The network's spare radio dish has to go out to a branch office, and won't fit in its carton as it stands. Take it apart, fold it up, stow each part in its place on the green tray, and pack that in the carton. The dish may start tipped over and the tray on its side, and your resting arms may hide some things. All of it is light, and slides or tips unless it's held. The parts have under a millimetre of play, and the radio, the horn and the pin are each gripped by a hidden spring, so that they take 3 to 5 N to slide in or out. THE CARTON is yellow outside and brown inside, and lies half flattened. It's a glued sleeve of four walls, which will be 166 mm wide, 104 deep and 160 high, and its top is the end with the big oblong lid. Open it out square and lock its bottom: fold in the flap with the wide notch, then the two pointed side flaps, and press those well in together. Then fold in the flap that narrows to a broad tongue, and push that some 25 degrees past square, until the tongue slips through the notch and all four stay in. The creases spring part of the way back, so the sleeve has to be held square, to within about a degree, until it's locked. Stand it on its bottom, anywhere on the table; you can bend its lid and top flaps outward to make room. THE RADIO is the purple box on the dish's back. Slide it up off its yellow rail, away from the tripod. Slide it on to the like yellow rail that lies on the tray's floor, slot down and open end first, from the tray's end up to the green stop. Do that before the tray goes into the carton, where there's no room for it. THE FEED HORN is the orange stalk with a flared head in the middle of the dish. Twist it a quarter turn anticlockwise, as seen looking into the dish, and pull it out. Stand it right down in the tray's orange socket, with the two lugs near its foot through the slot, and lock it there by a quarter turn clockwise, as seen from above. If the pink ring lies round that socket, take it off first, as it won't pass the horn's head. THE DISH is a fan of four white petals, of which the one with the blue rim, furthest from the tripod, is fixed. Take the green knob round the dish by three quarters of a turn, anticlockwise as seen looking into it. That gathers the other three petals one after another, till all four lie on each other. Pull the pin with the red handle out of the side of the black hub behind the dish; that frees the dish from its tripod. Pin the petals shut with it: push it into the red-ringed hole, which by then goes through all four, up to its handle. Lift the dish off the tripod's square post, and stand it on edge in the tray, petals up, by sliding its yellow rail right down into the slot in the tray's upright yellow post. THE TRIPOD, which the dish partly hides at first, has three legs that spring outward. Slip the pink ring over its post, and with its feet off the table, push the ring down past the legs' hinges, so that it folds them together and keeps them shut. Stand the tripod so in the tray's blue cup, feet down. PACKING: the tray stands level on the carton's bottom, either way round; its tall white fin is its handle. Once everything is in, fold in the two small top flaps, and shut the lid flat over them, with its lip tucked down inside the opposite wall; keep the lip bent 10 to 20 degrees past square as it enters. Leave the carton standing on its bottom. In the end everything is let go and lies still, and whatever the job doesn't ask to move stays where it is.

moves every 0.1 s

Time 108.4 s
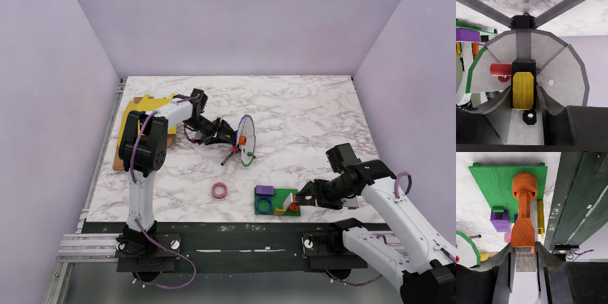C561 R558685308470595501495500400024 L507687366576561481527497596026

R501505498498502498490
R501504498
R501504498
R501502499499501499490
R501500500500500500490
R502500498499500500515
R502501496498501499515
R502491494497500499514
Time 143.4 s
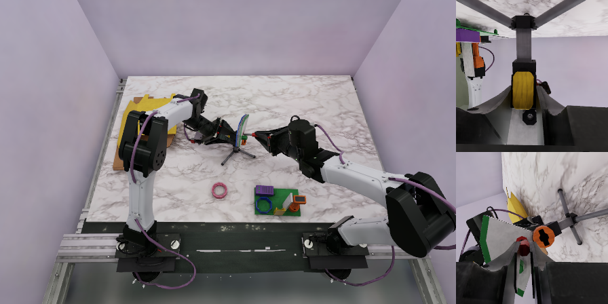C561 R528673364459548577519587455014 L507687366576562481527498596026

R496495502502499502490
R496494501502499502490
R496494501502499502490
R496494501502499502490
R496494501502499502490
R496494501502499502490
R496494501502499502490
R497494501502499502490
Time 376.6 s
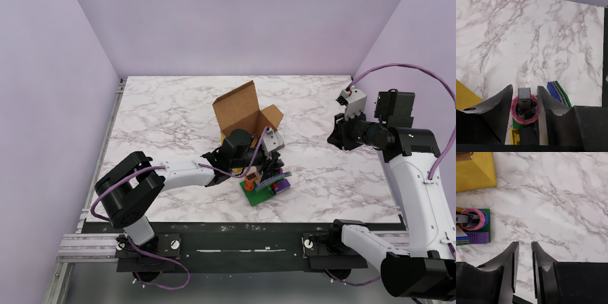C561 R579651347469569565590500544018 L544670339595522523524498403030

L496460498498498502500
L484474504496491506490
L472486509494485509490
R502500500500502500500 L449490512493476511492
R503500500499503500500 L432487514493470511500
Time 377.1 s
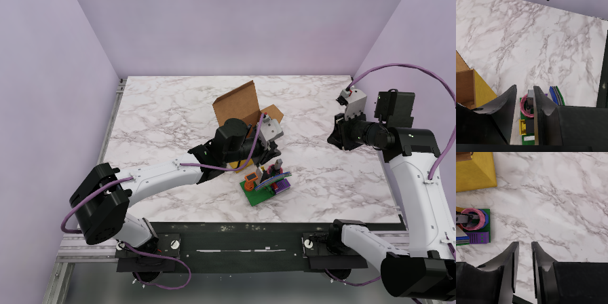C561 R579651347469569565590500544018 L537653339591523535536501407021

R495504496498507500500 L420490513493468511500
R487506491497510499500 L413501511492468511500
R470509482495512499500 L414517510491472511500
R457511475493513498500 L417528507490476511500
R448511473493513498500 L421534507490480509500
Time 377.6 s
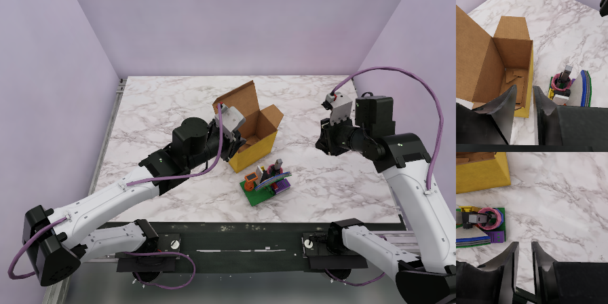C561 R566652341470571563591501542018 L508643343574524562564502423020

R446511474494514497500 L423535507491482507500
R443511474497511498500 L432537506492487506500
R439510475501508498500 L442540503492491506500
R442514475505505500500 L460538499492497505500
R445517476508503501500 L474536497493501505500
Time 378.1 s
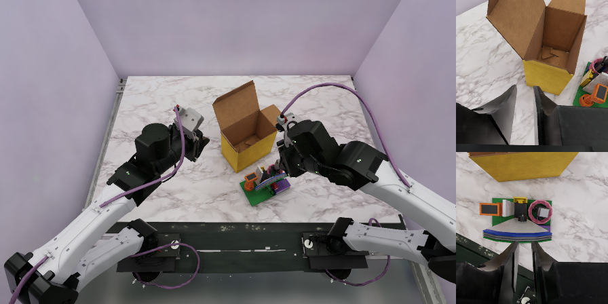C561 R538657326467575558587501549018 L482649347559527576578502438020

R463525487509506503500 L488529496494504504500
R478534496508508503500 L497523495494505504500
R492533506506509502500 L501519495495504503500
R497525511506509502500 L501517496495503503500
R497512510505506503500 L500517497495502503500
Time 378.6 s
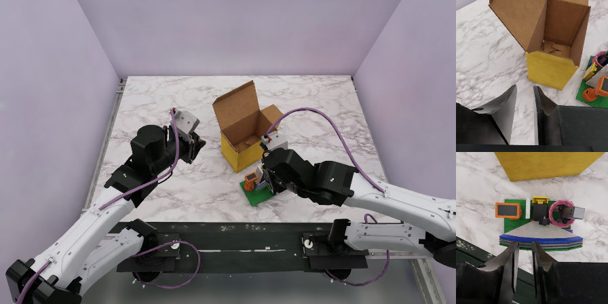C561 R531668322468572561589500546018 L480651346561528574577502436020

R497506508505505502500 L500517497495502503500
R499503506504504500500 L499517498495501503500
R501503505503504499500 L499513499496501503500
R502504504503503499500 L500508500497500502500
R502504504502503498500 L500503500
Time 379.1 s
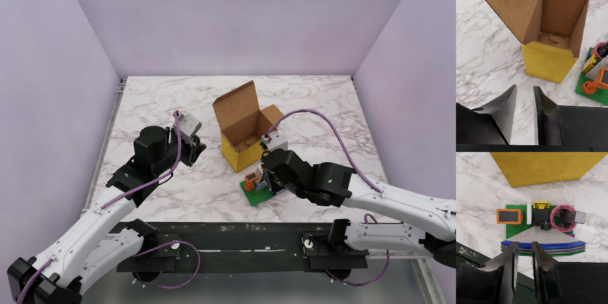C561 R530668324467570564590501544018 L480655345562533571575501434020

R502505503502502498500
R502504502 L499498501
R501503501 L499497501
R501501500 L499497501
L500497501
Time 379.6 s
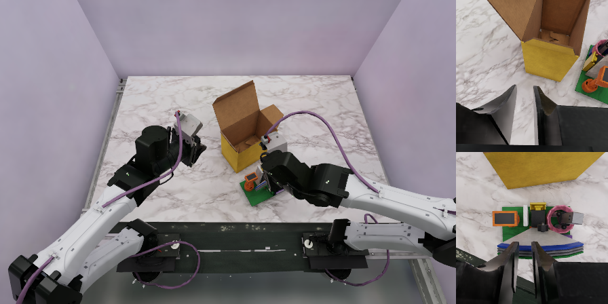C561 R530669324470569565590499543018 L480656345561535571575501434020

L499497501
L499497501
L499497501
L500497501
L500497501
L500498501
L500498501
L500498501
L500498501
L500498501
L501498500
L501498500
L501498500
L500498501
R497506507 L500498501
R495512513 L500498501
R494512513 L501498500
R493513515 L501498500
R491509514 L501498500
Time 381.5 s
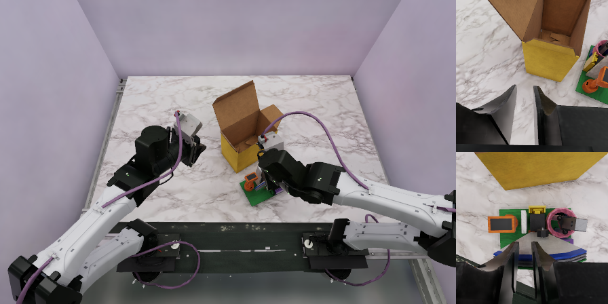C561 R529673327471570565591499542018 L480656345561534571576501435020

R491509515 L500498501
R492509514 L500498501
R493507511 L500498501
R493505510 L500498501
R494504510
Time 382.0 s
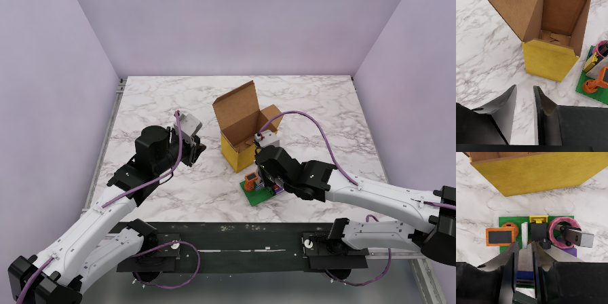C561 R527676330470570565591499542018 L480656345561534571576501435020

R494505510
R495506510
R495506509
R497504507
R497501505
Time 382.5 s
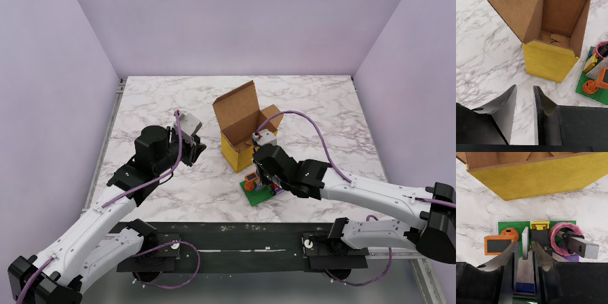C561 R526679333470570565591499543018 L480655345561534572576501435020

R498500504
R498499504
R499500504
R499500504
R499500503
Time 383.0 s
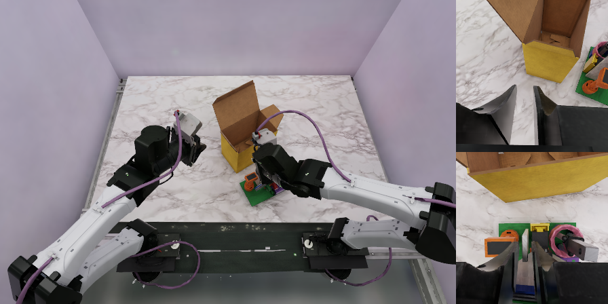C561 R526678333470570565590499543018 L480655345561534572576501435020

hold
hold
R500500500500501500482
R501500500500501500482
R501501500500501500489
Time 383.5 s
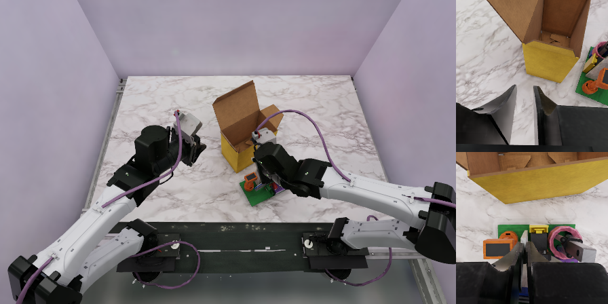C561 R526678334469569565590499543006 L480655345561534572576501435020

R500501499500501501495
R500501499500501501495
R500501499500501501495
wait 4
R504498498499500498495
R507494496498500496495
R509483495497499495495
R510472493497498494495
R509456494497496495495
R504441497500495498495
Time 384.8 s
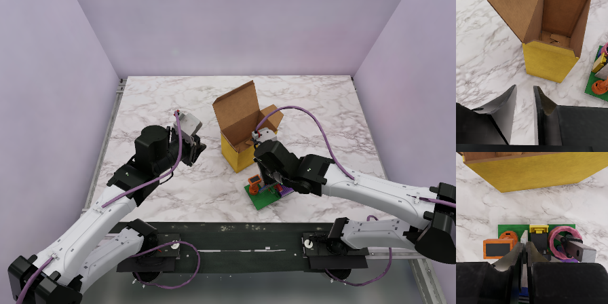C561 R528675331473575560589496545006 L480655345561534572576501435020

R500430501502494501495
R499427502504494502495
R503429503503493502495
R507432503503492501495
R510434507502492501495
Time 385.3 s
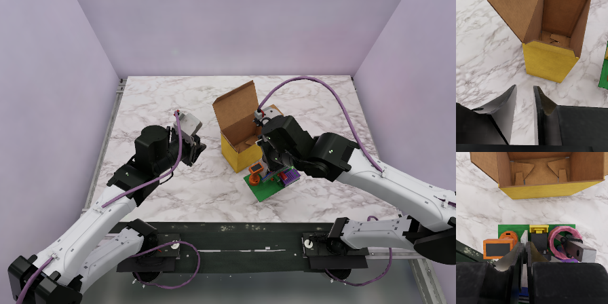C561 R527653332467574559586499550006 L480655345561534572576501435020

R512437509503491500495
R509441515504492501495
R506445519505493502495
R497452525505494503495
R490456531506495504495
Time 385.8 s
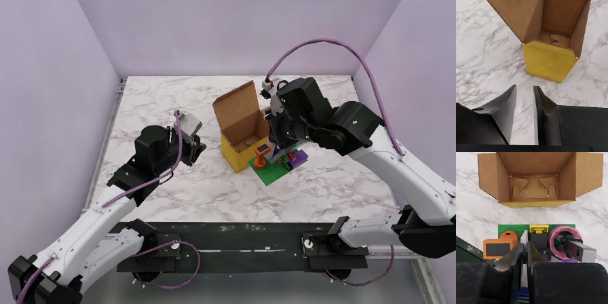C561 R529636340464573558584500554006 L480655345561534572576501435020

R482464535507496504495
R478468537508497505495
R481472530508498505495
R480473532508498506495
R479471535509499506495
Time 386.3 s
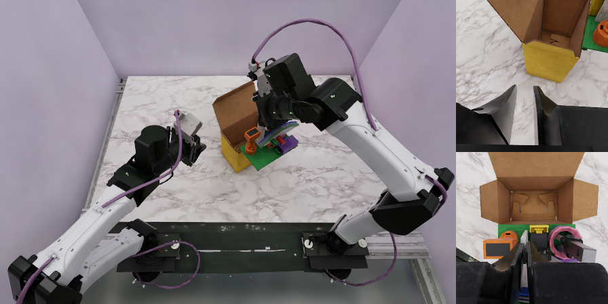C561 R522635352463574557584500554006 L480655345561534572576501435020

R481469532510499507495
R481473531511499507495
R484475526510499507495
R484473526511499507495
R484469526512499508495
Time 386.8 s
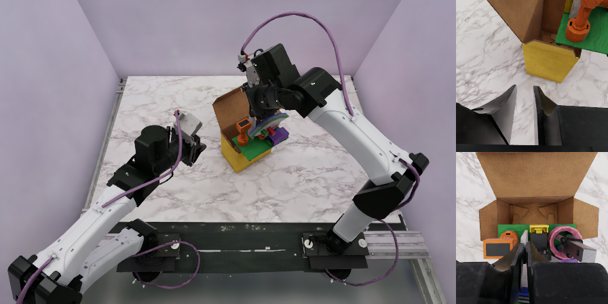C561 R517637361464574557584500554006 L480655345561534572576501435020

R486470523512499508495
R488470520512498508495
R490470518512498508495
R490469518512499508495
R491471516511499507495
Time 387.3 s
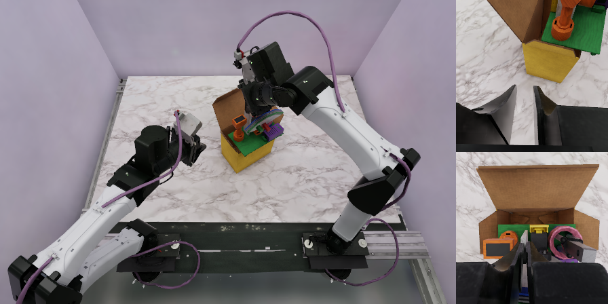C561 R514638364462572559584500554006 L480655345561534572576501435020

R491474516511499507495
R491475515511499507495
R492474514511499507495
R494474512510499507495
R496476510509499506495
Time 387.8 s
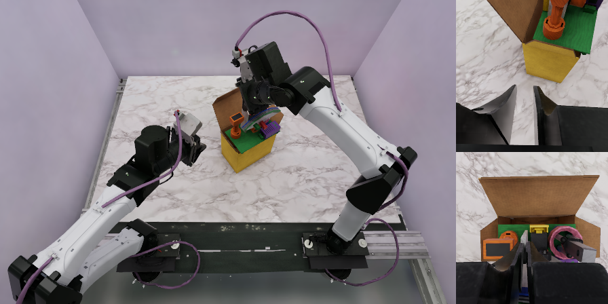C561 R512638366461570560584500554006 L480655345561534572576501435020

R497477509509499505495
R497477509509499505495
R497476509509499505495
R497476508508499505495
R498478506507500504495
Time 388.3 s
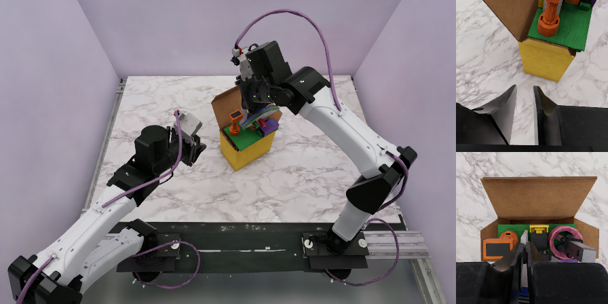C561 R512637368460568561584500555006 L480655345561534572576501435020

R500481503505500503495
R500483501504500503495
R501485499503500502495
R502489499
R502493498
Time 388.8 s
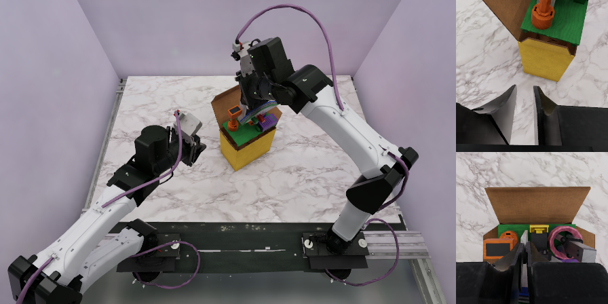C561 R511634369458564564583500555006 L480655345561534572576501435020

R503496497
R503498498
R502500498
R501503499
R501504499
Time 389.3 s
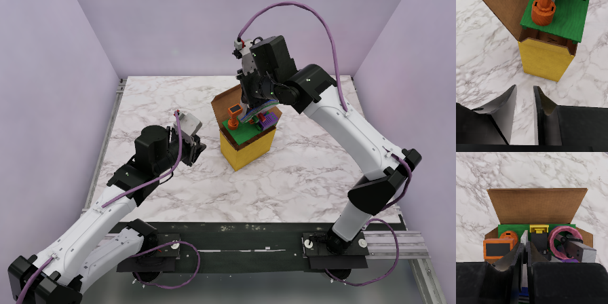C561 R511632369457563565583500555006 L480655345561534572576501435020

R501504499
R501504499
R501504499
R501503499
R500503500
R500503500
R499502500
hold
R496502499500499500495
R493502499501498500495
R493502499
R493503501
R492504501502498501495
R493506502
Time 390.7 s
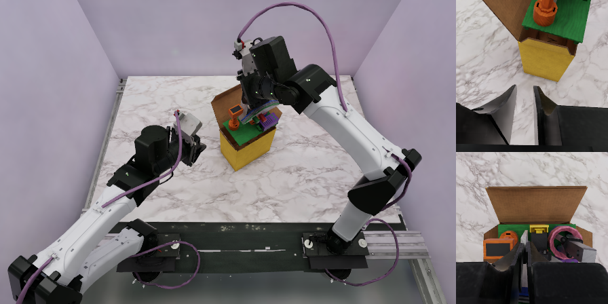C561 R511633369458563565583499555006 L480655345561534572576501435020

R493508503
R494508502
R495505502
R495502501503499502495
R495499501503499502495
